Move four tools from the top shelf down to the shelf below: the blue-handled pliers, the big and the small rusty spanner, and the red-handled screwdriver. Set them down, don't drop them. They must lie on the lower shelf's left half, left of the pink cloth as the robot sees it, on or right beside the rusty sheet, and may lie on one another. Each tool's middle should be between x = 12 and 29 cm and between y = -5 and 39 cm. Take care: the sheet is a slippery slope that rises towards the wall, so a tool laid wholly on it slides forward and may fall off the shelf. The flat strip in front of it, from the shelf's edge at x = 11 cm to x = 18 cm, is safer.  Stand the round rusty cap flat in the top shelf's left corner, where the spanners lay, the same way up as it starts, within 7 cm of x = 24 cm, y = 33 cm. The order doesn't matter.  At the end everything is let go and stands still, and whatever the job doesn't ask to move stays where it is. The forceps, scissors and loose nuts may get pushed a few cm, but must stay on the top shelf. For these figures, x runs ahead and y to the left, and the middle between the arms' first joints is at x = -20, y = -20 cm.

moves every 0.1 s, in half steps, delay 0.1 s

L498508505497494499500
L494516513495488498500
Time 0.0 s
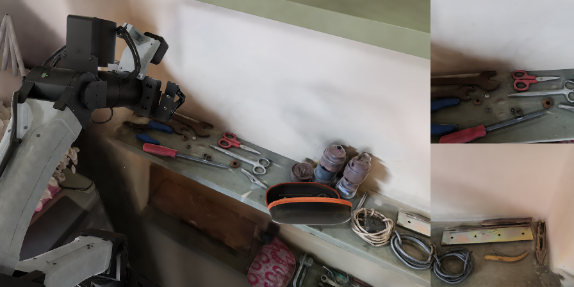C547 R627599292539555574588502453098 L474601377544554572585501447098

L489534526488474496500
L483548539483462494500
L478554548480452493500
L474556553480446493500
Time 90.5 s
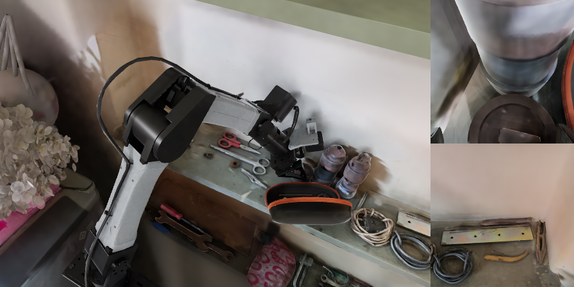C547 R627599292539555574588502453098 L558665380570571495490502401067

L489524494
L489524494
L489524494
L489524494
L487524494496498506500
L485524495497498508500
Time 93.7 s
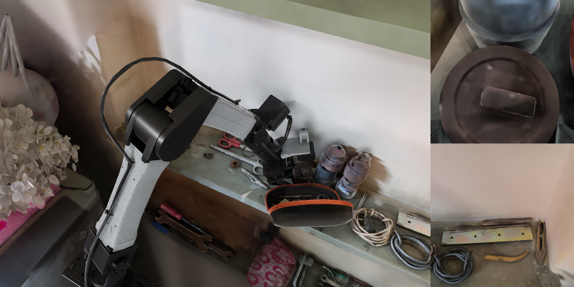C547 R627599292539555574588502453098 L553673379566575493491499400067

L526464507503502490500
L526464507503502490500
L524464506504500490500
L519468505503500490500
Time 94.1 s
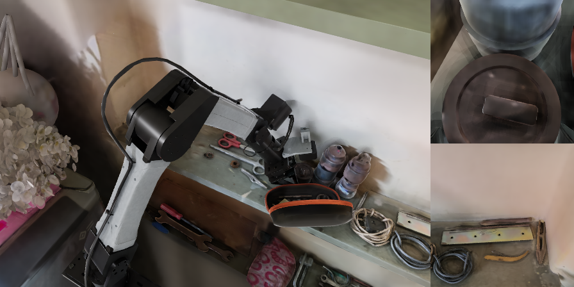C547 R627599292539555574588502453098 L554672379566575493490499400067

L512474504503500490500
L511474506503500492500
L509478505503502492500
L508480503503502492500
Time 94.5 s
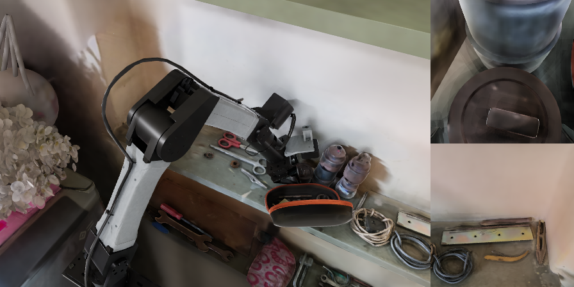C547 R627599292539555574588502453098 L555671379567574493491499400067

L505482502502502495500
L503486501
L501488502
L501488502
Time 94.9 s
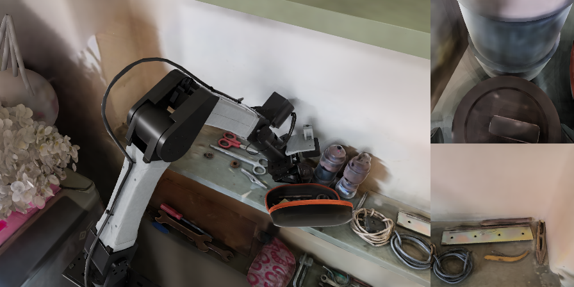C547 R627599292539555574588502453098 L556670379569572493490500400067

L499492503
L498496501
hold
L497504499
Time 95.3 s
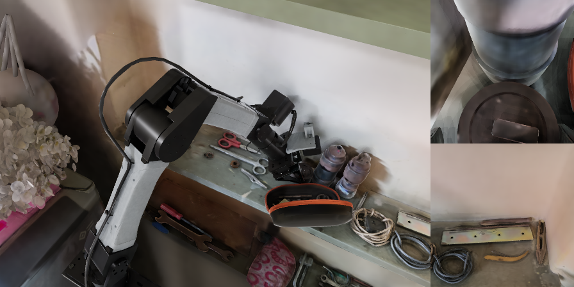C547 R627599292539555574588502453098 L557668379570572494490501400067

L497504499
L497504499
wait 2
L499502498500500500460
L500502500500500500460
L499502503500500500460
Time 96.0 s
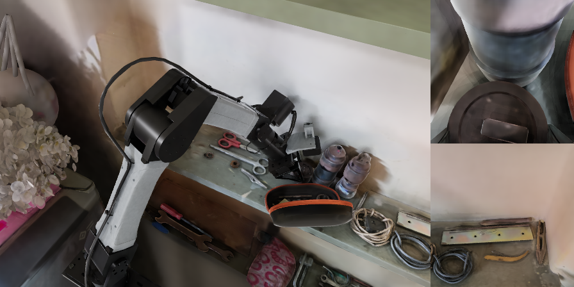C547 R627599292539555574588502453098 L556669379569572493490500401054

L501502502502500499460
L500502500500500500460
L500498500
L499494503502500499490
L497482503505500496490
L496472506507500495490
L490452508510500492490
L485434510513500488490
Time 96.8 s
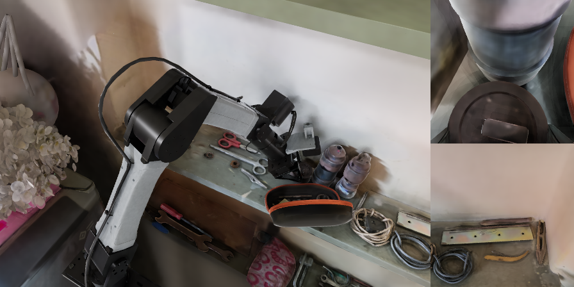C547 R627599292539555574588502453098 L556668379569572493490500401054

L484424515514500486490
L488422520515500483490
L496442517513500484490
L499462509508502488490
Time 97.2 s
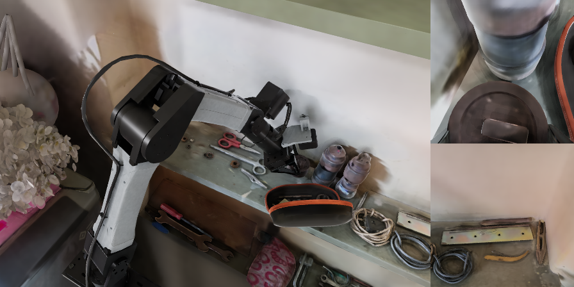C547 R627599292539555574588502453098 L553661380571571496490504401054

L504474505507502491490
L507474506506502489490
L509474507504502490490
L509474507504502490490
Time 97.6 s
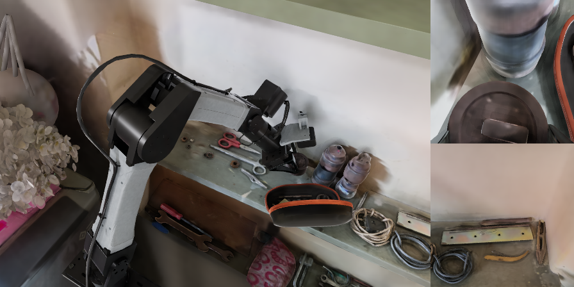C547 R627599292539555574588502453098 L552661380571571497490505401054

L509472507506502489490
L509472507504502490490
L509476505505502491490
L507488501
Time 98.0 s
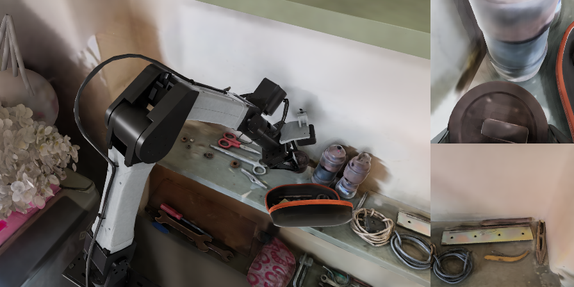C547 R627599292539555574588502453098 L552658381573569498490507401054

L504498499
hold
L499504498
L499504498
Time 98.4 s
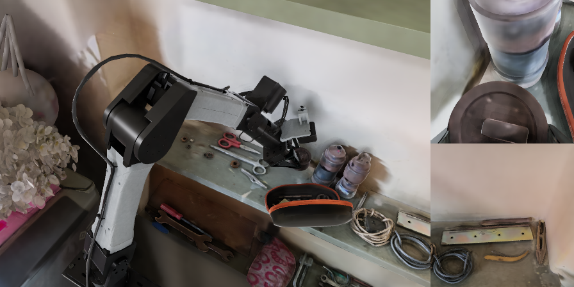C547 R627599292539555574588502453098 L553657381574567498490508401054

L499504498
L499504498
L499504498
L499504498
L499504498
L499504498
L494504502498498501490
L489504504498496501490
L475502512498490501490
L461496522498484501490
L443488536499476498490
L434482546501468497490
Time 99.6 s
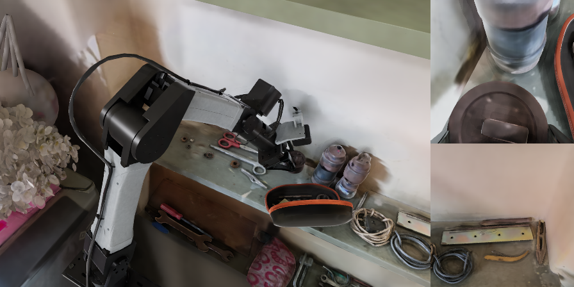C547 R627599292539555574588502453098 L549659381573568499492506400054

L426482551501464497490
L423486555502462499490
L421490555500460500490
L419492556501460502490
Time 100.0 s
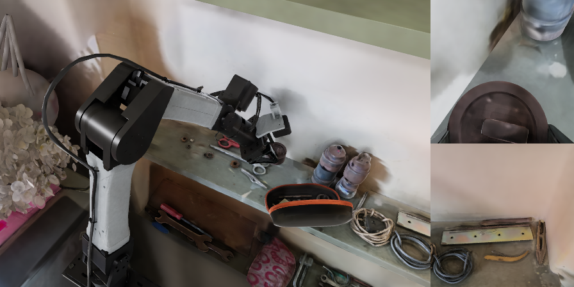C547 R627599292539555574588502453098 L537657387573567509507506400054

L420492553501460502490
L420492553501460502490
L418492554501460502490
L417492557501460502490
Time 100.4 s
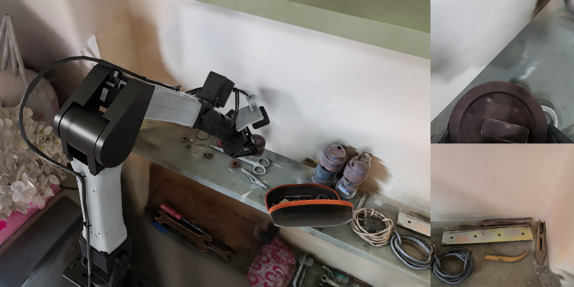C547 R627599292539555574588502453098 L524657393570568521524505403054

L415490558501460502490
L415490556501462502490
L416492553501462502490
L415492551499462503490
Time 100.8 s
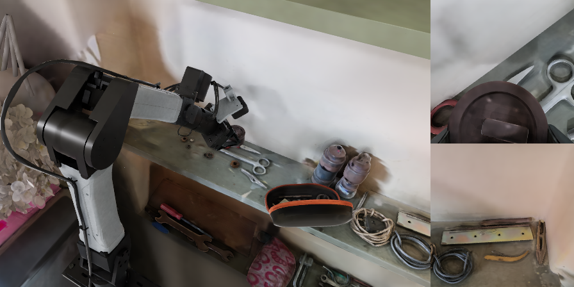C547 R627599292539555574588502453098 L512655400566568532540504409054

L414494549499462503490
L412496548499462503490
L409498547497460503490
L409500547498460505490
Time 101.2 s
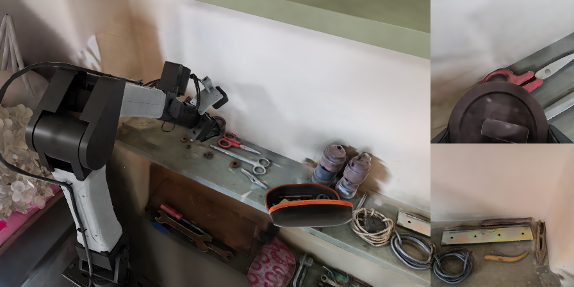C547 R627599292539555574588502453098 L501654406561568541553504415054

L411502546495458504490
L409504547495456504490
L409508547495454504490
L408510550495450504490
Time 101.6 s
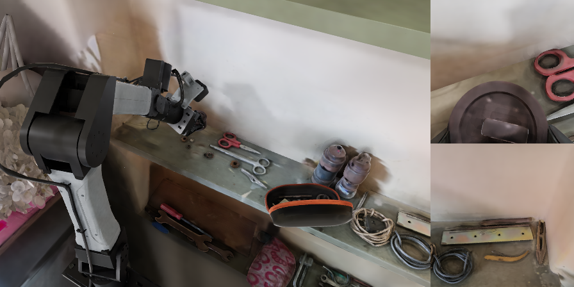C547 R627599292539555574588502453098 L486654413551569551569503427054

L407514554495448504490
L407520559495446504490
L406526561497444503490
L406532566497444503490
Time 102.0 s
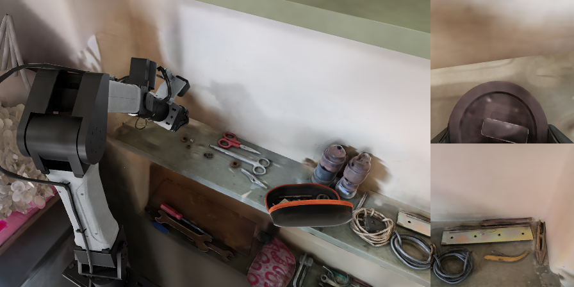C547 R627599292539555574588502453098 L474656418539571558582501443054

L431520553499456503490
L435518554503460501490
L441516552505462502490
L445516550505464502490
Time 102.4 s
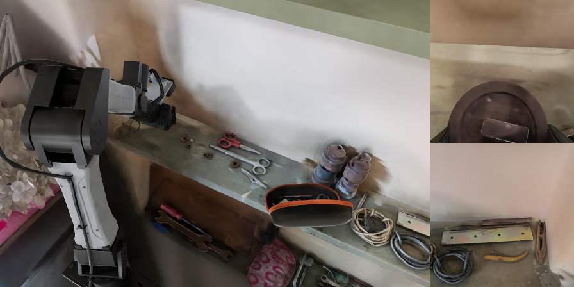C547 R627599292539555574588502453098 L465660422528573562591500459054

L447522545503468503490
L454522542504472505490
L460522540506476504490
L465518536506478504490
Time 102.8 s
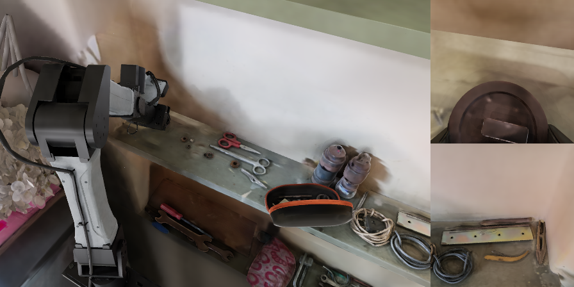C547 R627599292539555574588502453098 L461664425522573564595499468054

L468516532506482504490
L470518527504484505490
L473524524502484506490
L473526519501486504490
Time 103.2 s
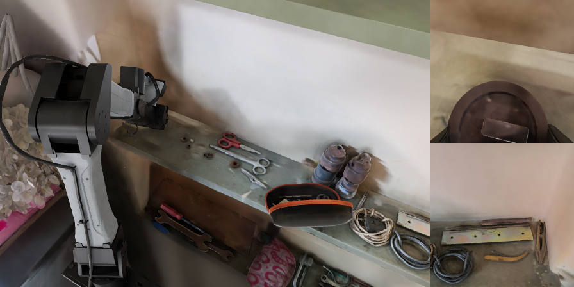C547 R627599292539555574588502453098 L459665427521572566596500471054

L475526519501486504490
L476526516501486504490
L477526513500486504490
L478524511500488504490
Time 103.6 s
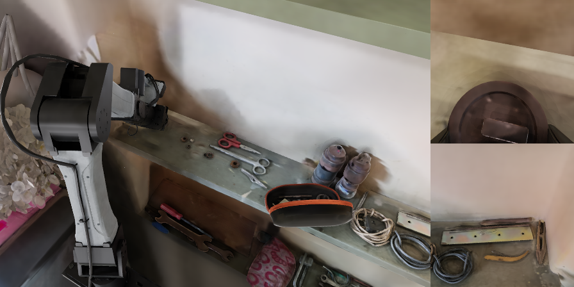C547 R627599292539555574588502453098 L459666428520571567596500471054

L478524509498488505490
L480524508498488505490
L479524506498488505490
L479524506498488505490
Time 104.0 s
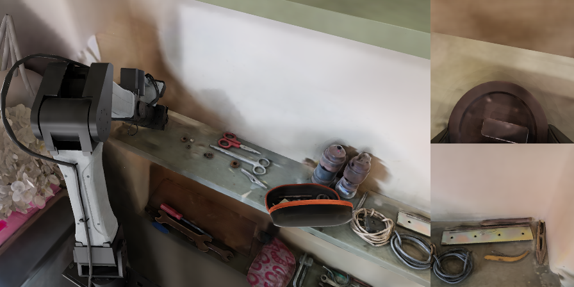C547 R627599292539555574588502453098 L459666428520571567596500472054

L481520506498490505490
L484510504499492503490
L491502504
L494504500
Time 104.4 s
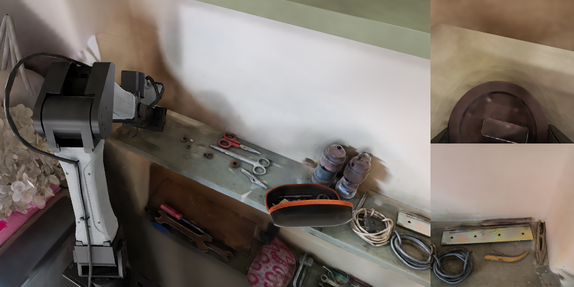C547 R627599292539555574588502453098 L457669429516572568597501476054

hold
hold
hold
L501504497
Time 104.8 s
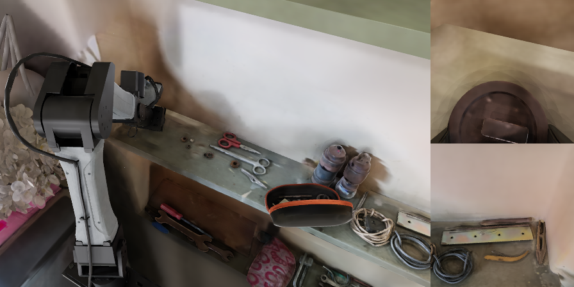C547 R627599292539555574588502453098 L456669429515572568597502477054

L501502497
L501502497
L501504497
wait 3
L501502497498500501519
L501502497498500501519
L501502497498500501517
L500506496
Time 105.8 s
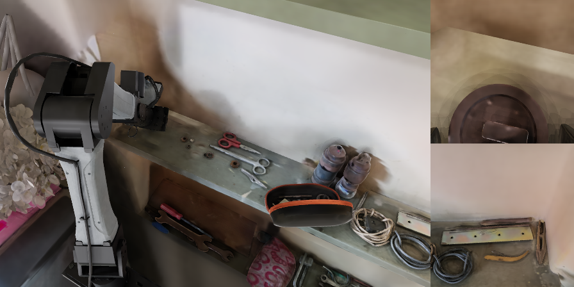C547 R627599292539555574588502453098 L456668430515571569597502477071

L502506495
L502506495
L501496491
L499486487
L497456475
L493424466
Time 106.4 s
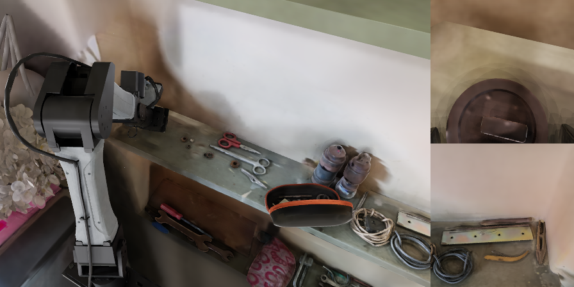C547 R627599292539555574588502453098 L456669429515572568597502477071

L490386452
L486374439
L488404438
L492440443494502500500
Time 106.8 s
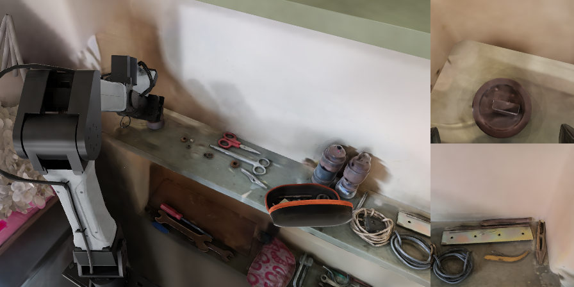C547 R627599292539555574588502453098 L454652423514570570598502478071

L499480460491504499500
L502498471491504499500
L501498482494504500500
L502494488
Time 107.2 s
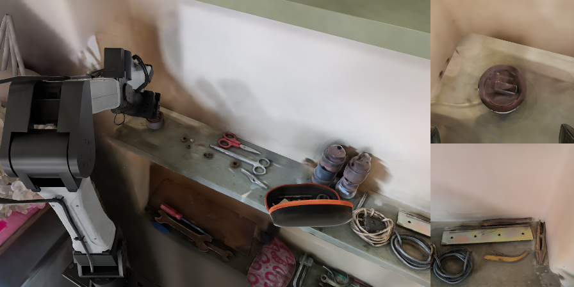C547 R627599292539555574588502453098 L453648419514572568598502479071

L503490492
L502486495
L503484497
L502484499
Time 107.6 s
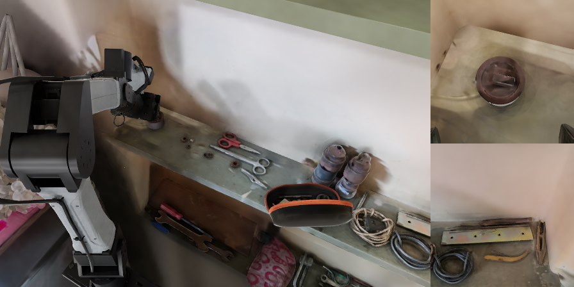C547 R627599292539555574588502453098 L454648417514573567598502478071

L501490502
hold
hold
hold
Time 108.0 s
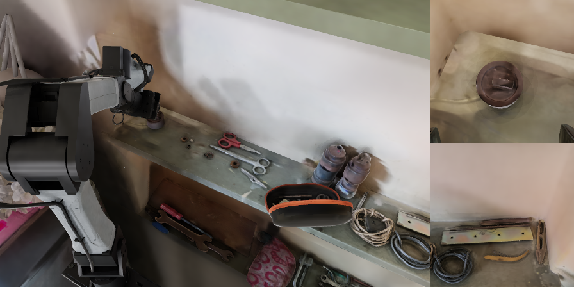C547 R627599292539555574588502453098 L454646418515572568597502477071

hold
hold
hold
hold
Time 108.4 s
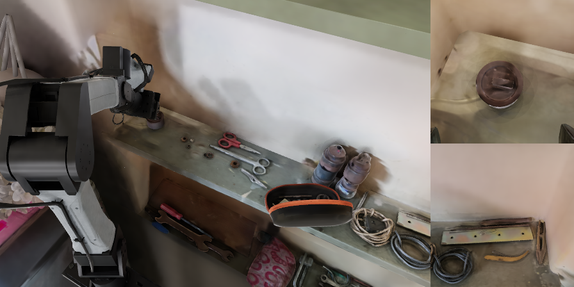C547 R627599292539555574588502453098 L454646418515572568597502477071

hold
hold
hold
hold
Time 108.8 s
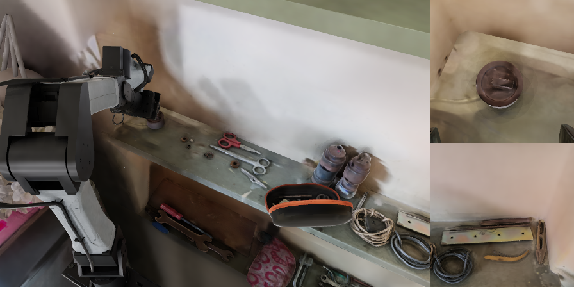C547 R627599292539555574588502453098 L454646418515572568597502477071

hold
hold
hold
hold
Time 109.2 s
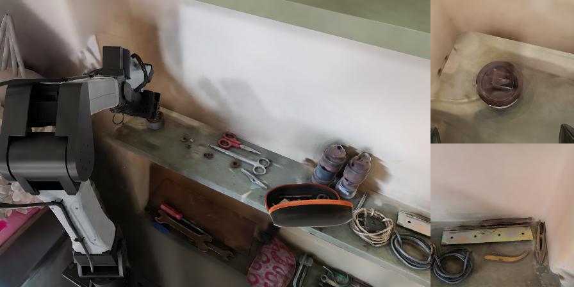C547 R627599292539555574588502453098 L454646418515572568597502477071

done
